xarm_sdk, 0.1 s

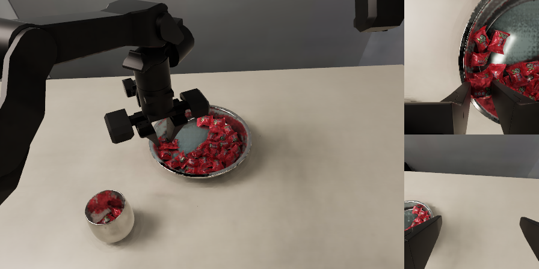R 351 -286 309, 78 0 -63, -1 -100 -1, 86. L 387 65 76, 3 2 -100, 33 -95 -1, 19. Camera 0 16 464, 71 -6 -70, -11 -99 -3
right.set_servo_cartesian([350.6, -285.8, 309.4, -179.2, -50.8, -1.1])
right.set_gripper_position(850)
left.set_servo_cartesian([386.7, 64.5, 75.7, -179.2, -1.9, 19.0])
left.set_gripper_position(189)

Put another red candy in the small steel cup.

right.set_servo_cartesian([350.6, -285.9, 309.5, -179.2, -50.9, -1.1])
left.set_servo_cartesian([351.5, 97.9, 95.3, -179.6, -1.1, 23.9])
left.set_gripper_position(141)
